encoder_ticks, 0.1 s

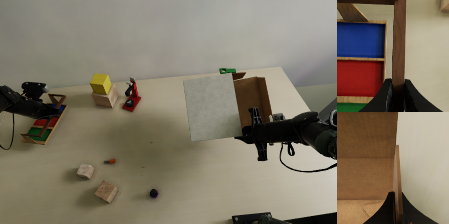R joints -22 86 -39 44 46 30, 285 -299 142, 38 40 -83, -90 -4 -43, 2. L joints 15 118 -80 -19 40 39, 459 371 107, 38 -11 -92, -22 -97 3, 13. Camera 4 -34 723, 57 -5 -82, -9 -100 0
1799,3025,1599,2550,2566,2390,2,2217,3386,1133,1835,2506,2492,13

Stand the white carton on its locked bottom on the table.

1727,2947,1597,2561,2460,2270,0,2287,3264,1334,1765,2421,2617,0
